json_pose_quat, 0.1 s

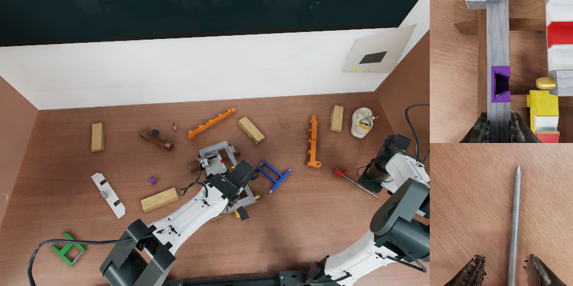R 293 -528 65, 3 -31 -95, -73 65 -23, 29. L 317 31 110, 49 15 -86, 30 -95 1, 14. Camera 57 43 865, 48 -3 -88, -7 -100 -1
{"right": {"position": [0.293, -0.528, 0.065], "rotation": [0.050, 0.392, -0.906, 0.149], "gripper": 0.029}, "left": {"position": [0.317, 0.031, 0.110], "rotation": [0.038, -0.952, -0.149, -0.264], "gripper": 0.014}}

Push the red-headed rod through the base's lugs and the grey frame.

{"right": {"position": [0.291, -0.530, 0.062], "rotation": [0.058, 0.392, -0.906, 0.148]}, "left": {"gripper": 0.000}}
